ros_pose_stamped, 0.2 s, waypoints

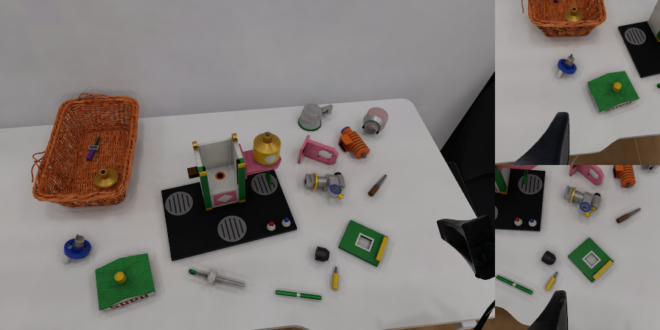R 167 -288 358, 63 8 -77, 24 -97 9, 98. L 91 283 357, 77 -10 -63, -10 -99 2, 100. Camera 8 -5 695, 60 -7 -80, -11 -99 0
right_pose: {position: {x: 0.1669, y: -0.2882, z: 0.3581}, orientation: {x: 0.931, y: 0.131, z: 0.340, w: 0.003}}
right_gripper: {position: 0.0979}
left_pose: {position: {x: 0.0913, y: 0.2833, z: 0.3572}, orientation: {x: 0.903, y: -0.042, z: 0.426, w: 0.033}}
left_gripper: {position: 0.0998}

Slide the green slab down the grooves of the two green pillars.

right_pose: {position: {x: 0.2262, y: -0.2883, z: 0.3339}, orientation: {x: 0.939, y: 0.206, z: 0.275, w: 0.025}}
right_gripper: {position: 0.0922}
